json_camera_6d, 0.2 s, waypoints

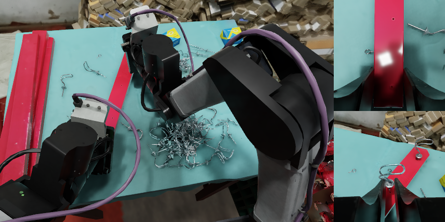R -96 -171 617, -47 -73 49, 88 -39 26, 12. L -152 77 539, 10 -40 91, 98 20 -2, 39. Camera 549, 7 -45 -89
{"right": {"position": [-0.096, -0.171, 0.617], "rotation": [-0.007, -0.557, -0.831, 0.882, -0.394, 0.256], "gripper": 0.012}, "left": {"position": [-0.152, 0.077, 0.539], "rotation": [0.172, -0.895, -0.412, 0.980, 0.196, -0.017], "gripper": 0.039}}

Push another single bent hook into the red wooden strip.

{"right": {"position": [-0.094, -0.172, 0.614], "rotation": [0.003, -0.545, -0.839, 0.882, -0.393, 0.258], "gripper": 0.000}, "left": {"position": [-0.152, 0.077, 0.539], "rotation": [0.170, -0.895, -0.413, 0.981, 0.194, -0.017], "gripper": 0.034}}
